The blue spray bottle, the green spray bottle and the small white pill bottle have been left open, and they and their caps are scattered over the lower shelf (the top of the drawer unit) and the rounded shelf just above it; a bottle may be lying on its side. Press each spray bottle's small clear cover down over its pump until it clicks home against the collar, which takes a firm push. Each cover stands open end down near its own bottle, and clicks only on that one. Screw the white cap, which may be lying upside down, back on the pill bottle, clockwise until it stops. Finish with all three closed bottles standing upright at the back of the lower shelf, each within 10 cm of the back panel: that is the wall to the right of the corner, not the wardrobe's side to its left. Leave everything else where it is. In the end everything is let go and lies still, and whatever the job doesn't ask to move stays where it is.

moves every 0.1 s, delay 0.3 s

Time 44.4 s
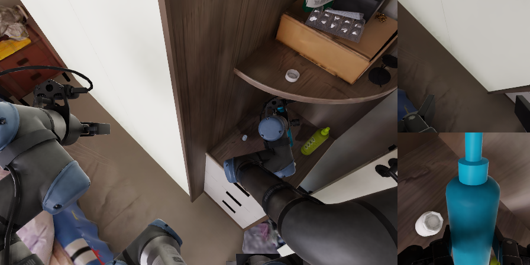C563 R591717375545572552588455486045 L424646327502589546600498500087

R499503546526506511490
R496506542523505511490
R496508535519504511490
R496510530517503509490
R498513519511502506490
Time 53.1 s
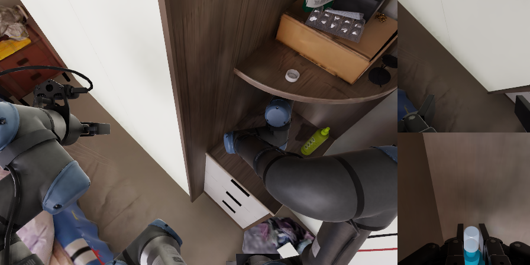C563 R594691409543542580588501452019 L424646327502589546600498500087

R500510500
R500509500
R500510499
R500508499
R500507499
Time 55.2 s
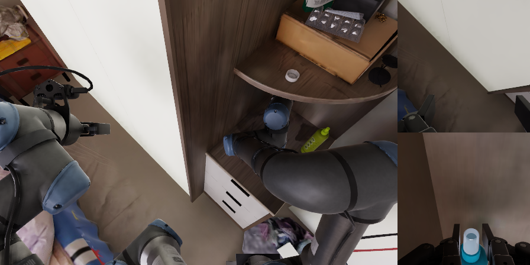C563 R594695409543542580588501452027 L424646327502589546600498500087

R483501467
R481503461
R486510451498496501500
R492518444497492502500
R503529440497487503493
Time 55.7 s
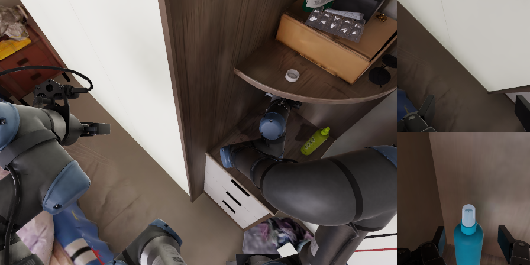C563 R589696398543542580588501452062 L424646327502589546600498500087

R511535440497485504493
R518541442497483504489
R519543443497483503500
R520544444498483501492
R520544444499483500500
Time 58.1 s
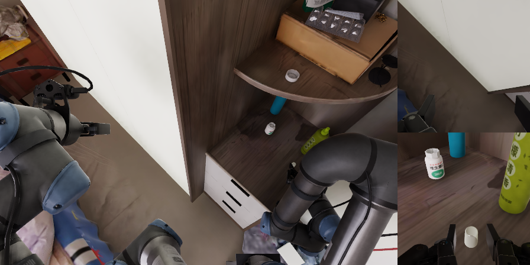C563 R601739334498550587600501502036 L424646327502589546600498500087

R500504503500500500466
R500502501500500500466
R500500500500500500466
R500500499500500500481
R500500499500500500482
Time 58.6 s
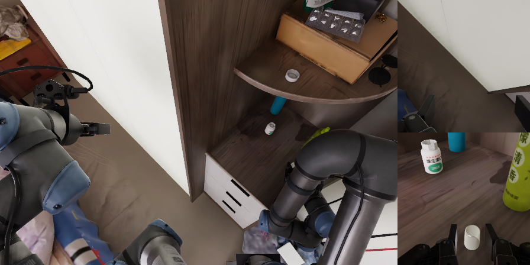C563 R601743337498550587600500502027 L424646327502589546600498500087

R500500500500500500482
R499500500500500500482
hold
R500489500
R500478499
R504458500500501501490
R508448500500502501490
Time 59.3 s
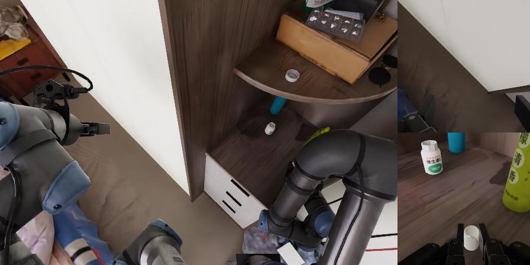C563 R601743337498550587600500502018 L424646327502589546600498500087

R513437501500504500490
R515436501500505500490
R518435502500506500490
R520436503500506500490
R521443506500506500490
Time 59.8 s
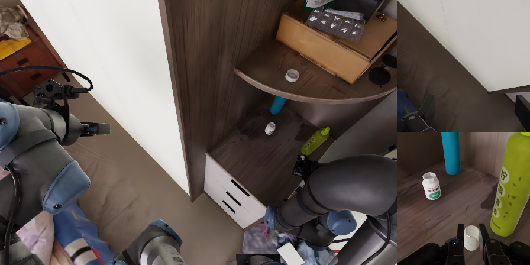C563 R604722338500550586600501499018 L424646327502589546600498500087

R521449508500507500490
R519461509501506500490
R517466508501505499490
R513477507501503500490
R510481505500503500490
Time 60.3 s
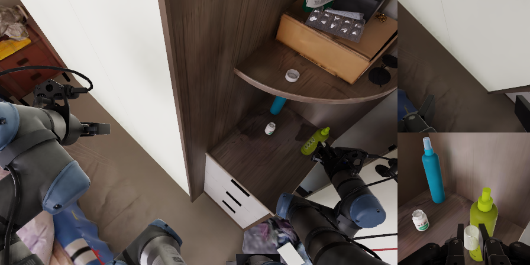C563 R612698339508551586600501491018 L424646327502589546600498500087

R505492503
R502496501
hold
hold
hold
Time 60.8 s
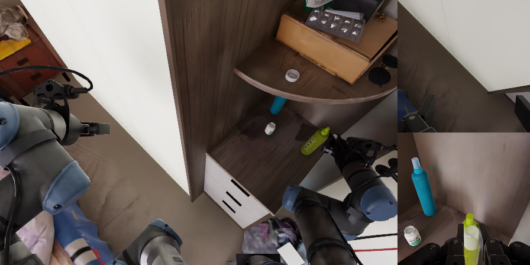C563 R618687342513550585599501485018 L424646327502589546600498500087

R501499509
R503499517
R504499524
R504500524500500499490
R503500524
R504500523
R503508515
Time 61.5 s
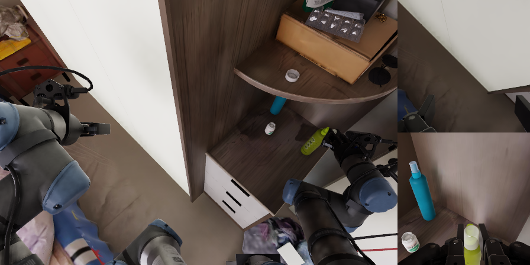C563 R619687348513550585599501485018 L424646327502589546600498500087

R501515507
R500518501
R500516500
R500513500
R500511500
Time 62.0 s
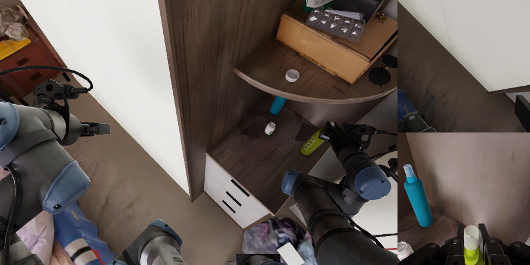C563 R620690355513550586599500485018 L424646327502589546600498500087

R500509500
R500508500
R500507499
R500507499
R499507499
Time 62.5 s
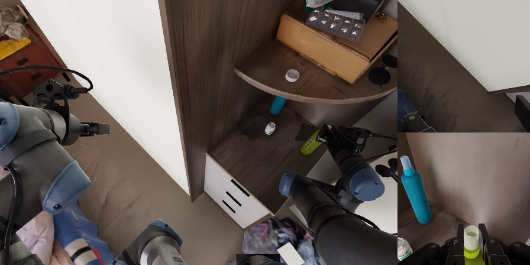C563 R620695356513550586599500485018 L424646327502589546600498500087

R500504499
R500500499
R500496499
R500495499
R500493500
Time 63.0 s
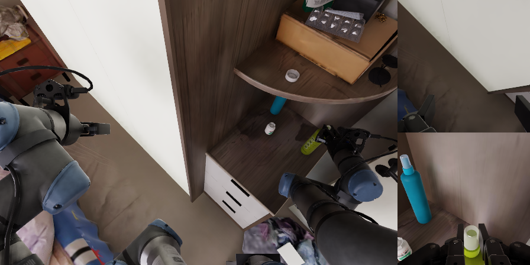C563 R620696356513549586599500485018 L424646327502589546600498500087

R500495500
R500497500
R500499501
hold
hold
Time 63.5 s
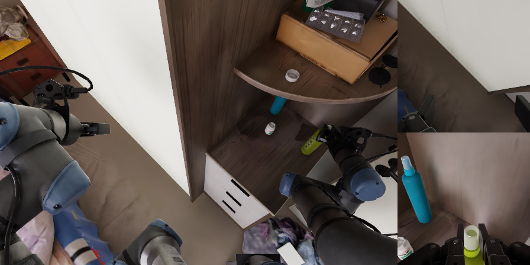C563 R620694355513550585599500485018 L424646327502589546600498500087

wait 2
R500502500
R500505500
R500506500500499500540
R500505499500499500540
R500503499500500500540
R501503499500500500539
R500515499500500500526
R500526500500500500515
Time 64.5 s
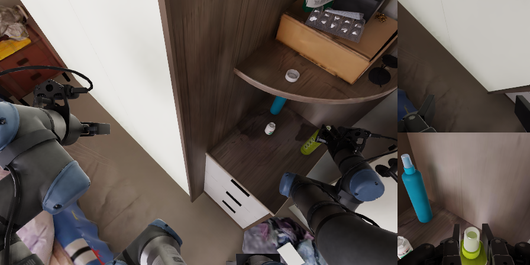C563 R620695356513550586599500485032 L424646327502589546600498500087

R500535500
R500536500
R500532499
R500528499
R499519500
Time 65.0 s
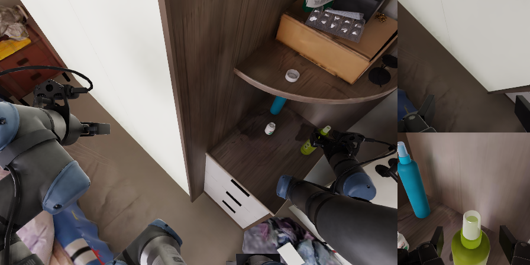C563 R620704356513549586599500485065 L424646327502589546600498500087

R499514499
R499506499499500500460
R500504498499500500460
R500501499500500500460
R500501499500500500460
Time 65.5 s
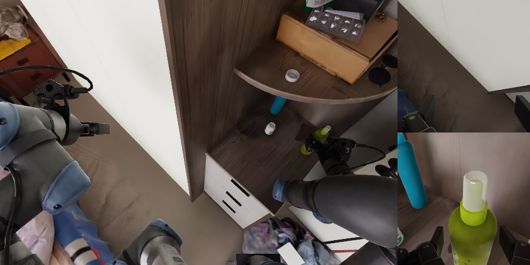C563 R620714356513549586599500485065 L424646327502589546600498500087

R500501499500500500460
R500501499500500500460
R500501499500500500460
R500488500
R500475501
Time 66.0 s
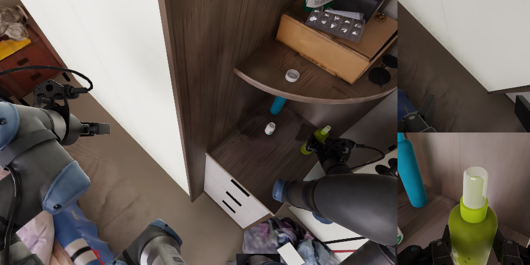C563 R620714356513550586599500485046 L424646327502589546600498500087

R498468520
R496473537
R494487549
R494496547
R495507542
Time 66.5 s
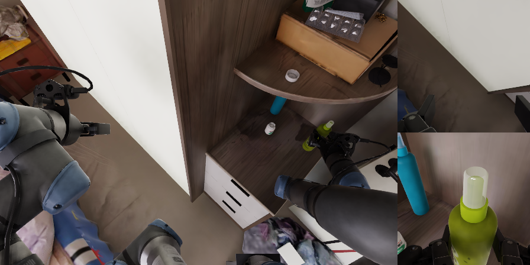C563 R619707360513550586599500485046 L424646327502589546600498500087

R496510537
R497516528
R497517523
R499518511
R500517505
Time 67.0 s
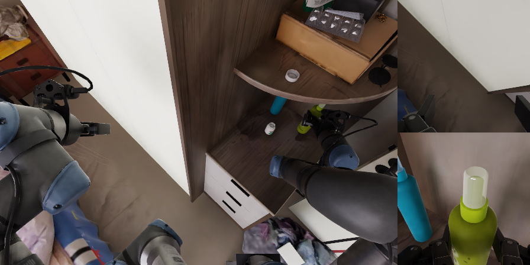C563 R617707380513550586599500485046 L424646327502589546600498500087

R500513500
R500510500
R500504500
R500503499
hold
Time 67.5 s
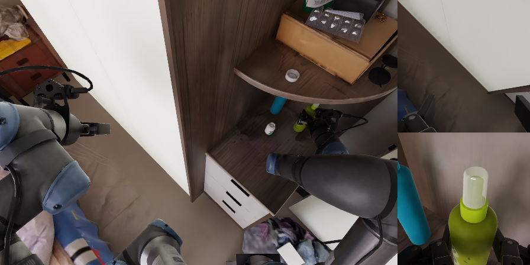C563 R617714384513550586599500485046 L424646327502589546600498500087

hold
R500501499499500500522 L513498498
R500501499499500500522 L527495496502500500500
R499501494499500500522 L548491493504500500500
R498501490500500500518 L559490492505500500500
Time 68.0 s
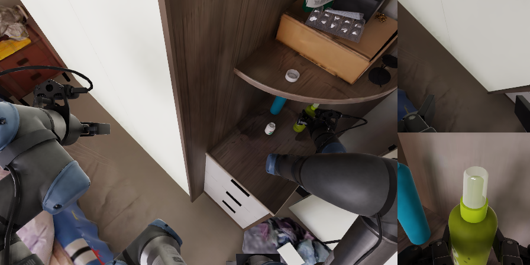C563 R617714384513549586599500485046 L425646327502589546600498500087

R497500480500500500505 L569488491505501500493
R497499474 L571488491505501500493
R494499463500500502500 L572487491504500500489
R491499457499500504500 L572488492504500500500
R480500451493501516500 L572488495503500500493
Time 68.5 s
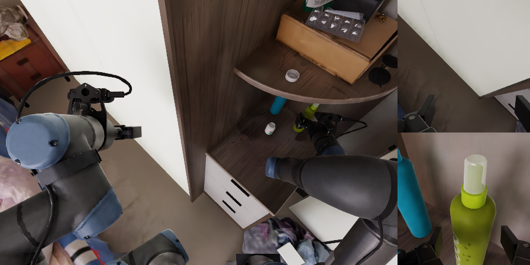C563 R616715380513550585599500485068 L449641323502586552600498500084

R471501450488503526500 L573488497504500500500
R464501457483505536500 L573488501503499500493
R463502464481506538500 L573488504502498499500
R462501471478507539500 L571487512500498500493
R462500473477508538500 L570487517
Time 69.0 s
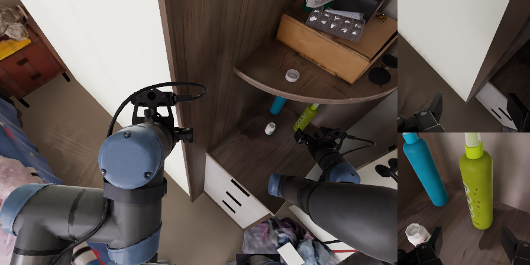C563 R609715361505558581597516483068 L479636320502583556600498500073

R462500476476509537494 L568487525499500501495
R462500478475510536494 L567486528
R462499480473510534492 L564486533498499500495
R462498481471509533500 L562486535497499500500
R465498482472508530500 L561486538496499501495
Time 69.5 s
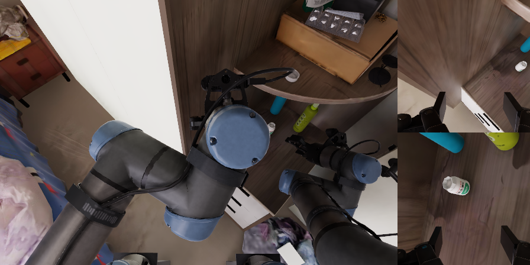C563 R589717346467576556565561455065 L515630327501582557600498501065

R467498484473508528500 L560486539497500501500
R473499487476507523500 L557487538497500501500
R477499490479505519500 L553488536497500501500
R485499493485503513500 L545490530
R488499494489502509500 L539492525498500501500
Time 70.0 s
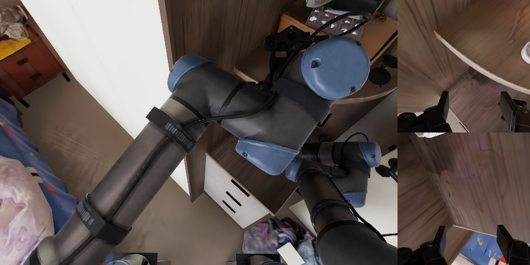C563 R573716338435570530525557421060 L544623344500585553600499502060

R494499497494501504500 L527495518
R497500499 L521496514
L510499507
L505499503
hold
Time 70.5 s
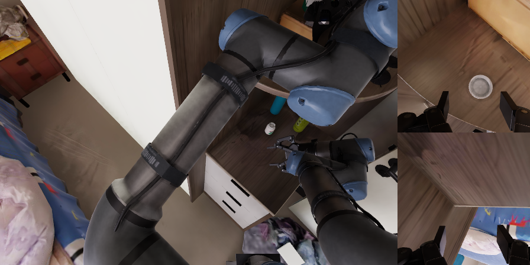C563 R566716335425563519513543411060 L562619356499586550600500502059

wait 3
L501508503499500500494
L501516506499500500494
L501521509499500500492
L500520509
L500515507
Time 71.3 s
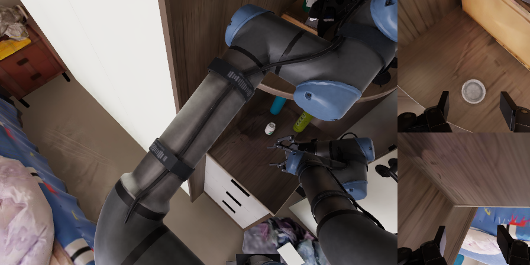C563 R566716335425563519513543411060 L564620357498587550600500502057

L500514506
L499508504
L499506503
L499502501
hold
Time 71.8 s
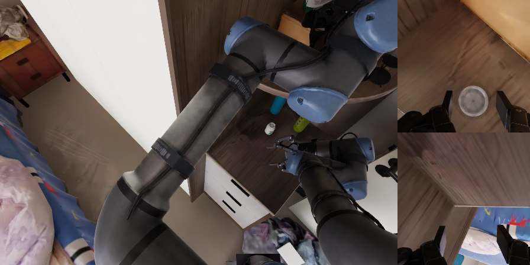C563 R566716335425563519513543411060 L564628361498587549600501502051

L499498499500500499460
L499498499500500499460
L499499500500500500460
L500499500501500500464
L499499500501500500467
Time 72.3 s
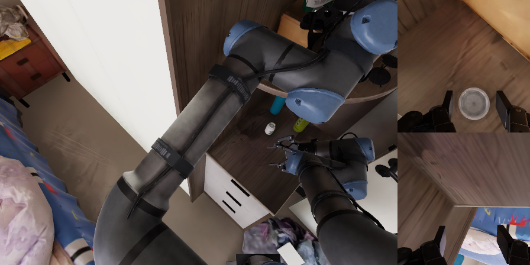C563 R566716335425563519513543411060 L564629361499587549600500502043

L500500500500500500467
L500499500500500500467
L500500500
hold
hold
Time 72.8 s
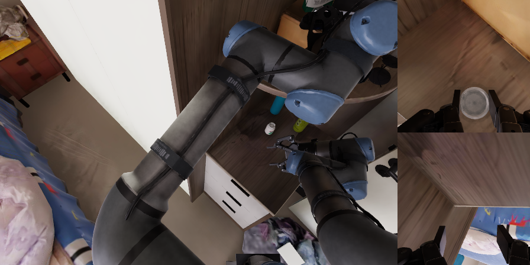C563 R566716335425563519513543411060 L564629361499587550600500502033

hold
hold
R499499501494500505500 L498488496500499498490
R497499502488500509500 L497478493500499497490
R495498503478500516500 L489482471503495486490
R495499502471500519500 L482495452505491478490
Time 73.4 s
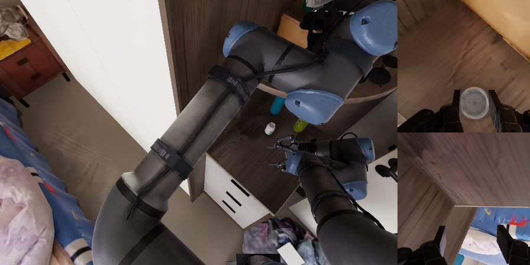C563 R566716335425563519513543411060 L564629361499587550600500502033

R497498501467500523500 L477512437505488468490
R500498500466500524500 L479519440504488466490
R502498498469499523500 L484539452503489463490
R503498498471499521500 L490551465502489462490
R504498497477499518500 L498564484500492464490
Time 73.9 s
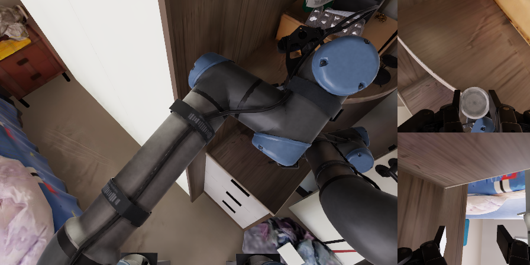C563 R564715336409542497506506400060 L558626344518582555594470513033

R504498498480500515500 L502567494499494466490
R504499498486499511500 L504570502498495470490
R503500499489499508500 L503571502498496472490
R502500499495500504500 L502571502497496475490
L501572502497497475490
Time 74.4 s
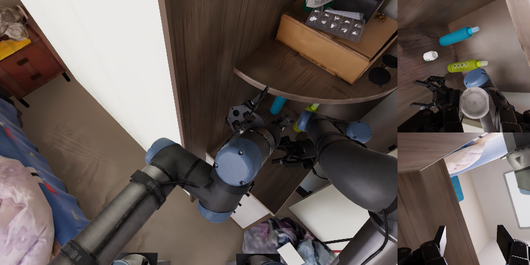C563 R566714335402509485512468406060 L555652332552560560560424524033

L501571502496498476490
L500571503497499476490
L500567502496499479490
L500564502496499480490
L500553502496500484490
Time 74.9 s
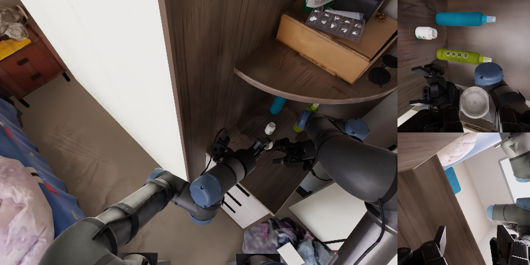C563 R566714334401502484514462408060 L556685333570537561523408530033

L500546502497500486490
L500532502498500490490
L500525501499500492490
L500512501499500496490
L500506500
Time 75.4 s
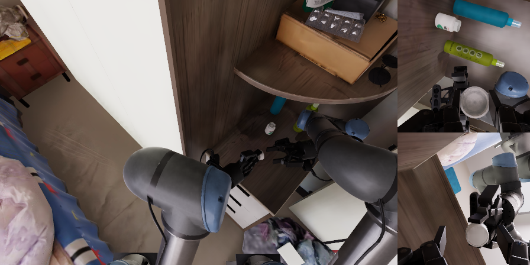C563 R566714334401503484514463408060 L556709334577521560498406535033

hold
hold
hold
R491500499500499500490
R482499497500499500490
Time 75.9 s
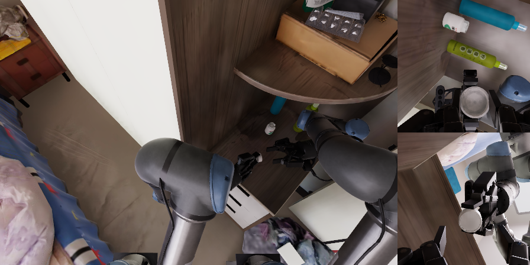C563 R566714334401503484514463408060 L556715334578517560492407537033

R478499497500499501489
R480500497
R484501498
R486500497
R491500498
R493500499
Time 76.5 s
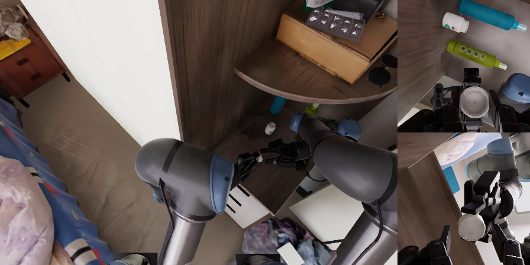C563 R559714333401502483515463408049 L556715334578517560492407537033

R496500500
R498500500
R500500500500500500460
R500500500500500500460
R500500500500500500460
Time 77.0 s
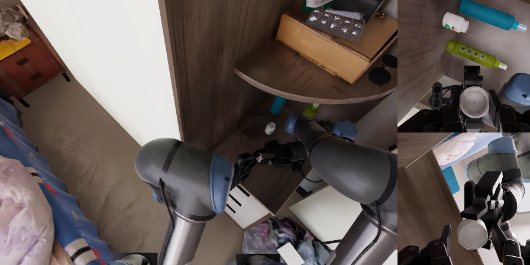C563 R556714333401502483515463408048 L556715334578517560492407537033

R500500500500500500466
R500500500500500500466
R500500500500500500466
L500499500500500500523
L500499500500500500523
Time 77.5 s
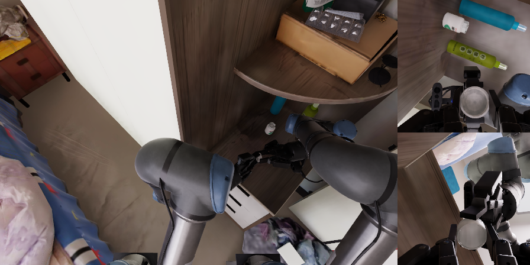C563 R556714333401502483515463408034 L556715334578517560492407537033

L496500499500500500523
L491500499500500500517
R507493499504501497490 L481500498501500500505
R514486498508502495490 L475501497
R510464489519504488490 L476503499503496509500
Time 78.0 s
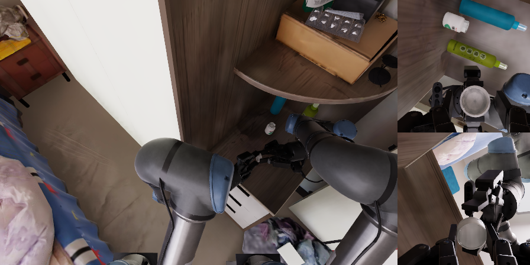C563 R556714333401502483515463408034 L555715334578517560492407537053

R500449482527506483490 L482504502504492518500
R492434477534506477490 L495503506507489528500
R491434477535505477490 L504503509508488531500
R494434475536502475490 L516503513509487536500
R497436475537499475490 L521504516509486537500
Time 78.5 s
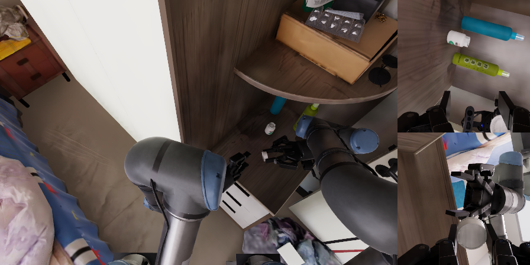C563 R558703329402518490507481402034 L547716333574523564500406534056

R507439476537492474490 L530503520508487539500
R513441476537487474490 L535504522507487539500
R524452479536479474490 L541504527505487540500
R530460481535474474490 L544506529503487540500
R530480489532470473490 L543510535501487539500
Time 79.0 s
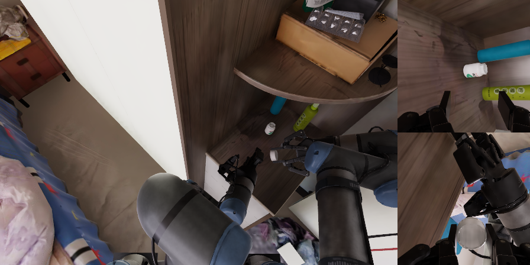C563 R557670317419557514513541410034 L555719340534547582550418526056

R524493494530471472490 L541512538501487539500
R515511502526473473490 L533517543500487537500
R509518506524475474490 L528519544498488535500
R504522508518479477490 L520520540497490529500
R503519507515482480490 L516518535497492524500
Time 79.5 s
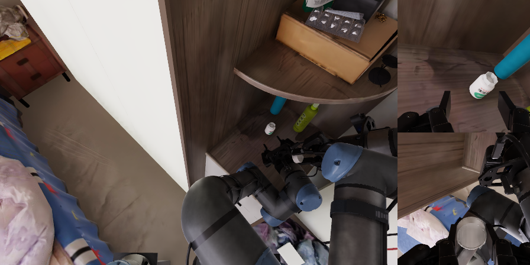C563 R569659311442578521566561457034 L575723356485549586584460538056

R502515505509487486490 L510513525498494517500
R502512504507490490490 L507510520499495513500
R501506502503495495490 L503505510500497507500
R500502501501498497490 L501502505500499503500
hold
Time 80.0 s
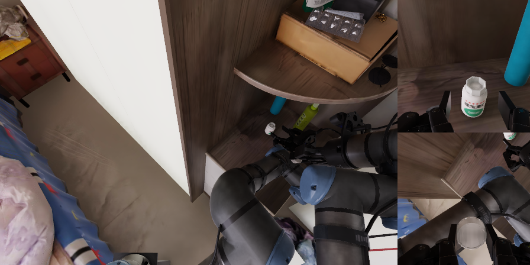C563 R571667314461588527591542494034 L584730372455540580586497551056

hold
hold
hold
hold
hold
